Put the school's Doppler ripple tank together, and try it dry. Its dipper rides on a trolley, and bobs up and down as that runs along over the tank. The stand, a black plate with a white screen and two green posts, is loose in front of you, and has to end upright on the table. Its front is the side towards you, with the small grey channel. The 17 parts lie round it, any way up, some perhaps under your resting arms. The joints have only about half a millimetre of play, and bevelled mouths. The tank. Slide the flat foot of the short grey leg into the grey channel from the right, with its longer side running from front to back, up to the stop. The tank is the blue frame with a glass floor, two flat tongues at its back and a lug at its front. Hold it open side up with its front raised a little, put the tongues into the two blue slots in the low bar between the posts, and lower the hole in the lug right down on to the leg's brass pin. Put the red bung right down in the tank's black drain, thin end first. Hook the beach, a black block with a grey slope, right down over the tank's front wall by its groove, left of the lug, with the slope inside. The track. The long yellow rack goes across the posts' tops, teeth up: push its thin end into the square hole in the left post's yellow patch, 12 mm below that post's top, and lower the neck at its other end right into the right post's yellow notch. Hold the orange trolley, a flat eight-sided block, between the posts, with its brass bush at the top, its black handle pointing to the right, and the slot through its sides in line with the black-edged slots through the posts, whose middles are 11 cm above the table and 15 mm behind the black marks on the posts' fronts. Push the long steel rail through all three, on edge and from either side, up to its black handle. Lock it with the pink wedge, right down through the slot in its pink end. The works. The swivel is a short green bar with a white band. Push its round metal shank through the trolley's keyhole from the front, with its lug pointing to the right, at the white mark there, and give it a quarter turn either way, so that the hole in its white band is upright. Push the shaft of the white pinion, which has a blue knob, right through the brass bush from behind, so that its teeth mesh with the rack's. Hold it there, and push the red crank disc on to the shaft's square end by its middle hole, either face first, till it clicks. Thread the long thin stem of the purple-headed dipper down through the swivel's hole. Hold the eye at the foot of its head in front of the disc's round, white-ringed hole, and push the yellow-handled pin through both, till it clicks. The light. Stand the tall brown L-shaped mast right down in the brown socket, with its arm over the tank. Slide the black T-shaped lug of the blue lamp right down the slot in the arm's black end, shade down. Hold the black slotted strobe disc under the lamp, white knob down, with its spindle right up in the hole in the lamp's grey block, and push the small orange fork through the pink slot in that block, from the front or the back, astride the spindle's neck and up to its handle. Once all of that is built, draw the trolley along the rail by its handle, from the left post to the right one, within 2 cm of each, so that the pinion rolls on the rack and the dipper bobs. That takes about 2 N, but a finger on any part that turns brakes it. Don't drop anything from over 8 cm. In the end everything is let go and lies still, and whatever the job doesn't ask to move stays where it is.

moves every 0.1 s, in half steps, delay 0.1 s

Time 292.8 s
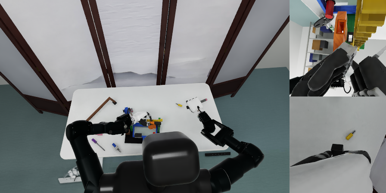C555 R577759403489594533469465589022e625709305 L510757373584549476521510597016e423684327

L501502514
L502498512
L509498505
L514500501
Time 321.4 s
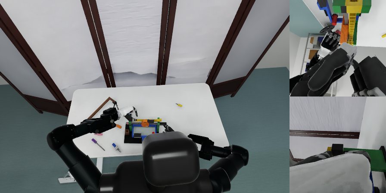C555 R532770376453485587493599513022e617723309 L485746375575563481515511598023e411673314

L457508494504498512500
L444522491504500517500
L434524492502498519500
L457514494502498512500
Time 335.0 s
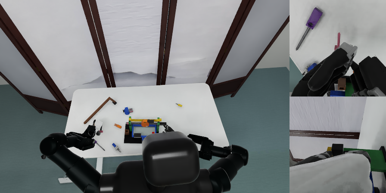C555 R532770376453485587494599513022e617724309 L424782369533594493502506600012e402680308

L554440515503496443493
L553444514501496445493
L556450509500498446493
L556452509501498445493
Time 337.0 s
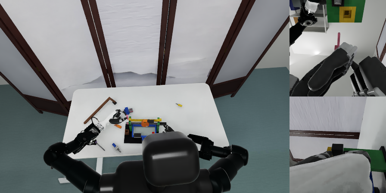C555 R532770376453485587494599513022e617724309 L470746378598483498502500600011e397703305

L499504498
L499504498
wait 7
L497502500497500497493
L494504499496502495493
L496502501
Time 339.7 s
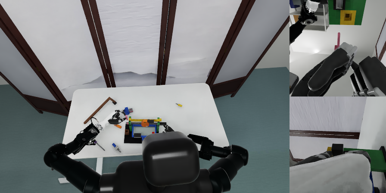C555 R532770376453485587494599513022e617724309 L469748378598481497503502600011e396705304

L503516497e498526491
L503518497e498530488
L499526496
L502524496
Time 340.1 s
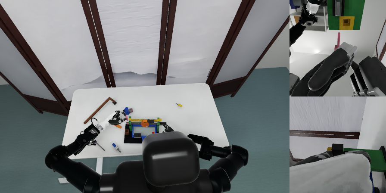C555 R532770376453485587494599513022e617724309 L469751378598481497503502600011e396709303

L504518499
L504518499
L503518497e500526490
L503512497e497526484
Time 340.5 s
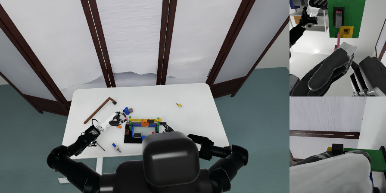C555 R532770376453485587494599513022e617724309 L469753378598481497503501600011e397711303

L499518496
L502518496
L503516497
L504516499
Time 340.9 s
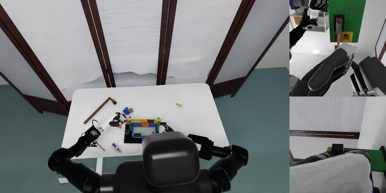C555 R532770376453485587494599513022e617724309 L469756378598481498503502600011e397715302

L503512497e501518492
L502508499e500514490
L499510498
L500508500
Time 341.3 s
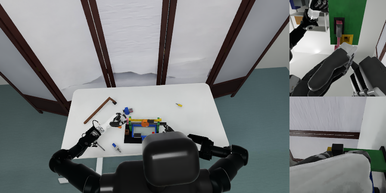C555 R532770376453485587494599513022e617724309 L469757377598481497503502600011e397717301

hold
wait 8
L500504500
L500508500
L502510499
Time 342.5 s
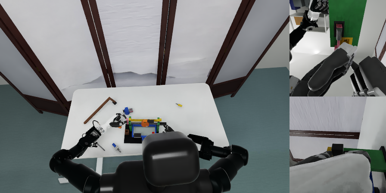C555 R532770376453485587494599513022e617724309 L469758378598481497503502600011e398718301

L502510499
L500512500e501522489
L499514498e503524487
L497516497
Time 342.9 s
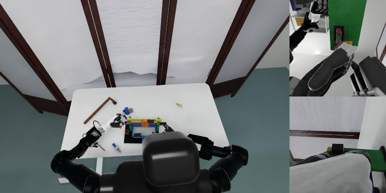C555 R532770376453485587494599513022e617724309 L469760377598481497504501600011e398720300

L499514498
L499510498
L499506498
L499504498
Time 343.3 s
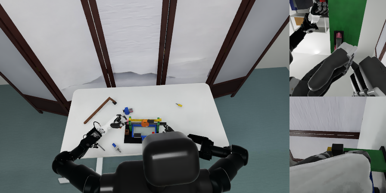C555 R532770376453485587494599513022e617724309 L469762378598481497503502600011e399722300

hold
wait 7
R500500500500500500527 L500498500500500500530
R500500500500500500527 L500496500500500500530
R500500500500500500516 L500496500500500500518
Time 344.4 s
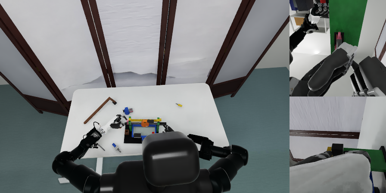C555 R532770376453485587493599513030e616724309 L469763377598481497503502600022e399722300

R505500503 L501494502502500499506
R505500503 L501494502
R504498502 L501494502
R504498502 L501494502
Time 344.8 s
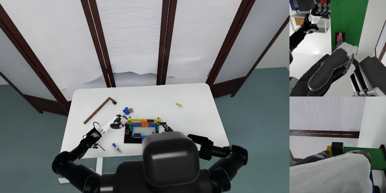C555 R532770376453485587493599513038e616724309 L469763377598481497503503600031e399722300

R504500502 L501496502
L500496503
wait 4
R511504478 L467506501
R523508458 L435512499
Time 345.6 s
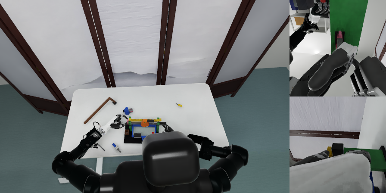C555 R532770375453485587493599514038e617723308 L468762377598480497504502600031e398722299

R530500455503498500500 L433508490497494505500
R532488463508498501500 L446500482496488508500
R532462482527492498500 L457482463498486510500e463468435
R530438496544488497500 L458468449499482511500e458452420
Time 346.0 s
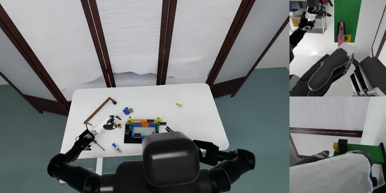C555 R537767368450478584492597521038e622720302 L457761375599484502498502600031e395718295

R535436502549488491500 L471488459496488508500
R537442504547488485500 L486502483
R547464495539488478500
R554484481533490471500e523466458
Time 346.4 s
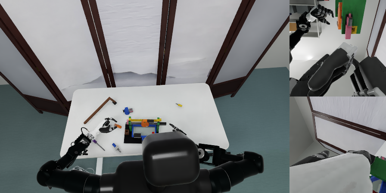C555 R543754368439455566495585553038e627713297 L452758370599488509491503600031e390713286

R563508469530488458500e522460454 Le500512490
R566532457525484446500 Le501514489
R564530461524482441500 L503508495
R560524466524480441500
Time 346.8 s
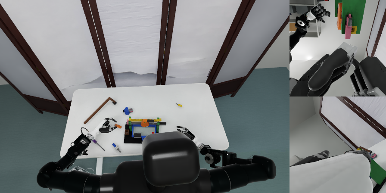C555 R553755360419465546511569572038e631704289 L452759369599488509491503600031e390714285

R557522469520480440500 L501496502
R555520473518480439500
R550514472518478439500
R547512472518478439500
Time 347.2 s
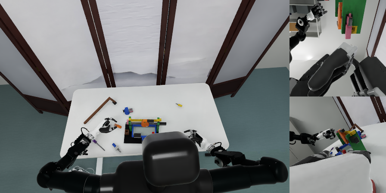C555 R564761353404500528524549584038e632692284 L452758370599488509491503600031e390715285

R545512473513478440500 Le502514490
R544512475512478439500 Le501514489
R542510476512478439500 L499506496
R541512474510478440500 L500500500
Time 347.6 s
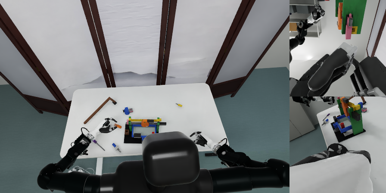C555 R573765346410542512526528592038e631681280 L453759369599488509491503600031e391716283

R540512473508478440500 L500496503
R540514473508478440500
R531520478505480447500
R520528484502482455500
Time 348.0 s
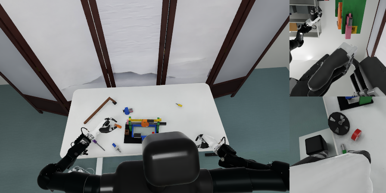C555 R582769340437578502518512598038e630677277 L452758370599488509491503600031e391716283

R488538502504478463500 Le502514490
R462544520508474468500 Le502514490
R443550526510476471500 L500506497
R444554530511474478500
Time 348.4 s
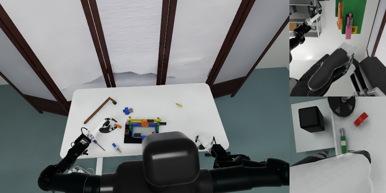C555 R582777342464593499505503600038e632686281 L453759369599488509491503600031e391718282

R459536510504488489500 L498496501
R480520491498504494500e478674366
R492540462489508496500e471658369
R502550462489514499500e465632387
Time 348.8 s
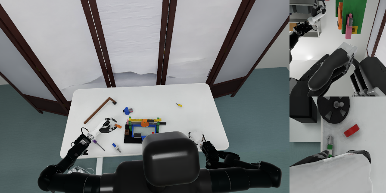C555 R574779349473596503492495600038e632705281 L452758369599488509491503600031e391718282

R514552460487514500500e469584417
R496540467489508506500 Le502512493
R492510494 Le502512493
R496502498 L500504497
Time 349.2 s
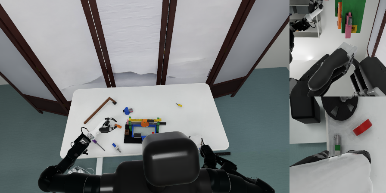C555 R575786344473596500498500600038e628721268 L452758370599488509491502600031e391719281

R497502500
L500496503
hold
hold
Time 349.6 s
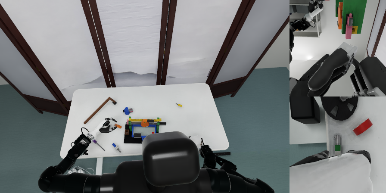C555 R575787344473596500499500600038e627721267 L453758369599488509491503600031e391719281

hold
hold
hold
hold
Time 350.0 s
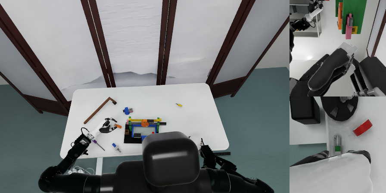C555 R575787344473596500499500600038e627721267 L453758369599488509491503600031e391719281

R497514500500500500489
R494526499500498500489
R493526501498500501495
R497514503e478532476
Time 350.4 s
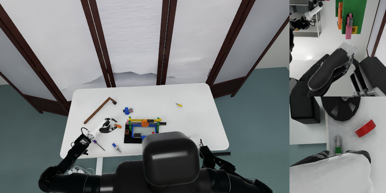C555 R574790344473596499498500600034e626724267 L453758369599488509491503600031e391719281

R497510503e475534469
R492522491
R497518497
R499514498
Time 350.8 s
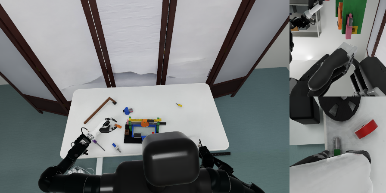C555 R574793345473596499498500600033e623729264 L453758369599488509491503600031e391719281

R499510498e478522476
R497510500e476526473
R492518491
R497510497
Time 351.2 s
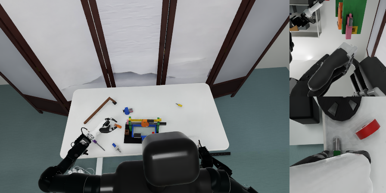C555 R573795345473596500498500600033e620732261 L453758369599488509491503600031e391719281

hold
hold
hold
R502500499500500500469
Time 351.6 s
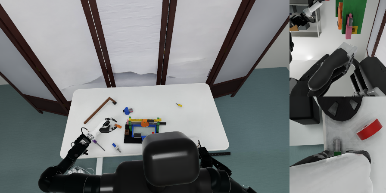C555 R573796344473596499498500600033e619733261 L453758369599488509491503600031e391719281

R502500499500500500469
R502500499500500500491
R502500499500500500491
R502500499500500500491
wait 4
R503474500 L507492499507502505496
R504448499 L515486496512504508500
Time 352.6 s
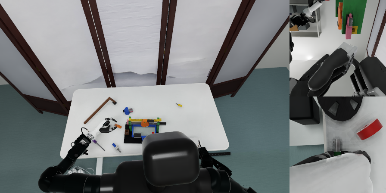C555 R573795344472596499499500600013e619732261 L453758369599489509492502600031e391719281

R499428511495504519491 L525476495520506515500
R492420519488510539491e500498497 L531470493526508520500
R482430525480512542491e488524517 L533468493528508521500
R463446528475512549491 L533468493528508521500
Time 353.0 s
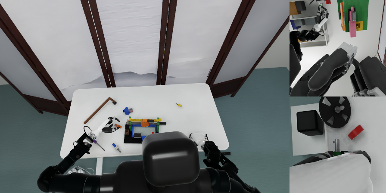C555 R573781346455589494503509600013e621730262 L459754368600499502497486599031e391718281

R460450540477512547491 L533468493528508521500
R458458534474514544491 L533468493528508521500
R458462531472516541491e538452572 L533470493528510521500
R462468529469516538491e550426570 L533470493528510521500
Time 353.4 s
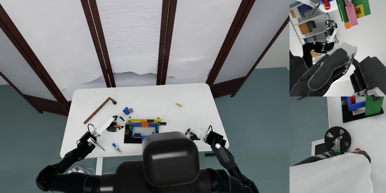C555 R562772350425563482505533594013e621733272 L466748366599516498508467594031e390715282

R483470532470518532491 L533468493526508520500
R476470530470518532491 L535468492526508520500
R470474527465518533491e512458552 L535470492528508521500
R473470530467520532491 L535468492528508521500
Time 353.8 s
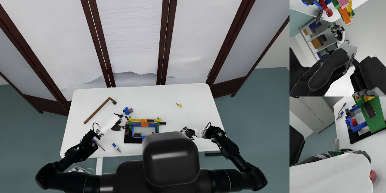C555 R554768353408533479503560580013e627723283 L474742364595532496520451585031e390713284

R474468531468520531491 L535468492526510520500
R468474524465520533491 L535468492528510518500
R467474527464522532491 L535468492529508520500
R466476522463520533491 L536468491528508521500
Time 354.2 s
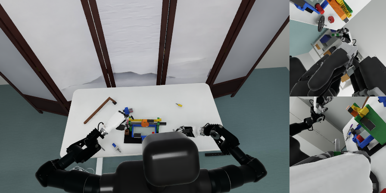C555 R547763357401503489496580560013e627718292 L481736363588547498534439572031e390712286

R465472523464520532491 L536468491526510520500
R462474520461520532491e492486535 L536468491526510520500
R460472520460518530491e492488535 L538468492526510520500
R462470526463518528491 L539468491526510520500
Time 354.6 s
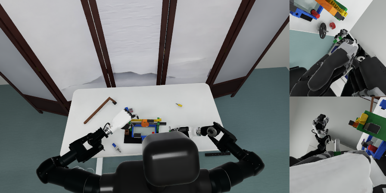C555 R540758360403478508481592534013e626716298 L488730361580560503548433557031e391711290

R457474520460518527491 L534472491524508517500
R455478514456518528491 L529476492521508514500
R455474514456518525491 L521484494514506511500
R453476512456518525491 L515486496509504508500
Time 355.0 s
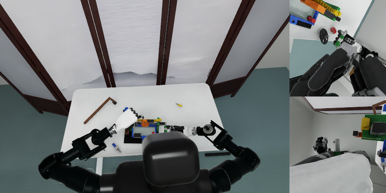C555 R532753364412465532465593507013e623717302 L494725360572568510559432543031e392710294

R449474510456518525491e488500523 L509492498505502503500
R449474510453518525491e488498523 L504496499
R451464516455518521491
R448468512454520519491
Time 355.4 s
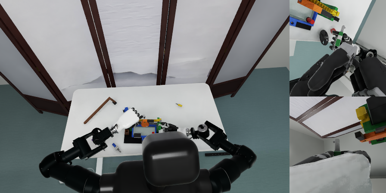C555 R523748367426466558448583482013e621719306 L496724359571570511561432540031e393710295

R445470509453520518491
R443474506453520518491
R446476500457516514491
R448480490462514510491e479506525
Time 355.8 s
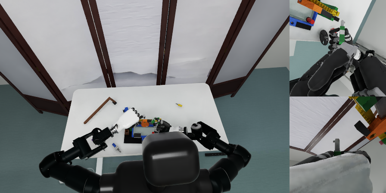C555 R514743371442482579433566466013e617723308 L496724359571570511561432540031e393710295

R470492483469512507491e493492516
R489496478474510503491
R500504482479508499491
R501504486486506499491
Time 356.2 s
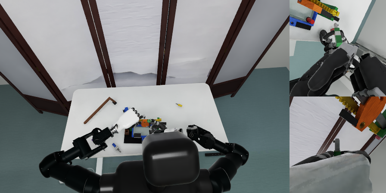C555 R509742368450500587427554458013e616723310 L496724359571570511561432540031e393710295

R502502493493504501491
R499498496e504486505
Re504486507
R500492503
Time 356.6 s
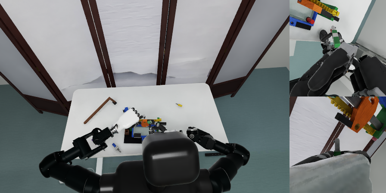C555 R510744366453505588426552457013e617722310 L496724359571570511561432540031e393710295

R498494501
R497496500
hold
hold
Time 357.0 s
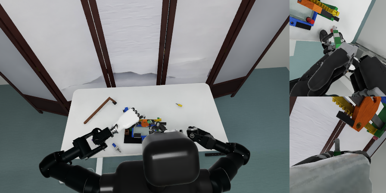C555 R510743367453504588426552457013e617722310 L496724359571570511561432540031e393710296

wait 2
L506508508496502498500
L513516513491504495500
L517518512492502496500
L518516506
L515514503
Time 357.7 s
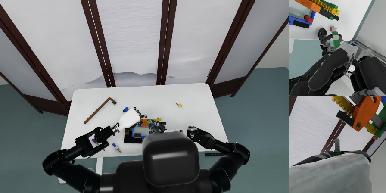C555 R509743367452504588426552457013e617722310 L498727361572569507561432541031e395712298

L511512501
L510512502
L510514502
L508514504
